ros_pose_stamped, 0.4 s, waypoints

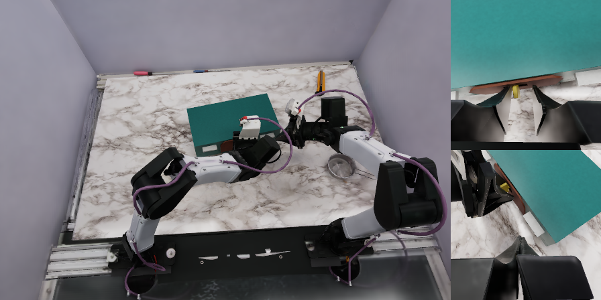R 333 -154 121, 34 84 -42, 93 -37 0, 0. L 347 -29 66, 90 6 -43, 3 -100 -7, 30. Camera -127 40 890, 48 -1 -88, -5 -100 -2
right_pose: {position: {x: 0.3328, y: -0.1544, z: 0.1211}, orientation: {x: -0.699, y: -0.473, z: -0.446, w: 0.300}}
right_gripper: {position: 0.0000}
left_pose: {position: {x: 0.3469, y: -0.0291, z: 0.0660}, orientation: {x: -0.846, y: 0.005, z: -0.531, w: 0.038}}
left_gripper: {position: 0.0296}

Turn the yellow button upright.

right_pose: {position: {x: 0.3333, y: -0.1543, z: 0.1205}, orientation: {x: -0.699, y: -0.473, z: -0.446, w: 0.300}}
left_pose: {position: {x: 0.3095, y: -0.0197, z: 0.0674}, orientation: {x: -0.854, y: 0.006, z: -0.519, w: 0.029}}
left_gripper: {position: 0.0301}
